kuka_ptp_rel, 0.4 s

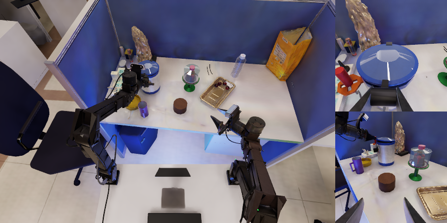R joints -14 41 14 16 -56 -10, 260 -210 192, 70 70 -13, 70 -71 1, 55. L joints -15 96 64 15 -6 1, 502 163 199, 92 -21 -34, -23 -97 0, 32. Camera -172 12 916, 52 1 -85, 1 -100 -1

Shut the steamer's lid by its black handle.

R: GRIP(55.5)
L: PTP_REL {A1 0.12, A2 0.41, A3 -1.41, A4 1.19, A5 0.16, A6 -0.25}
L: GRIP(52.0)
